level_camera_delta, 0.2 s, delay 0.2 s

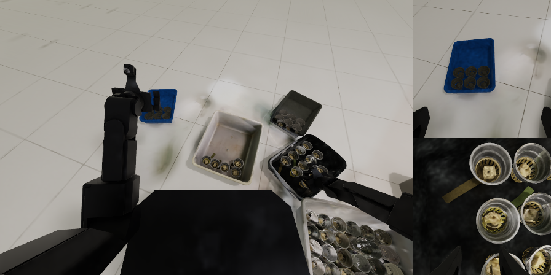R 519 711 169, -10 85 51, 89 -15 42, 33. L -243 358 390, -10 53 84, 99 14 3, 99. Base. Camera 833, 0 87 50, 100 0 0

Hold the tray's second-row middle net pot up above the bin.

R502510506500500500502 L500500500500500500501 B500500500
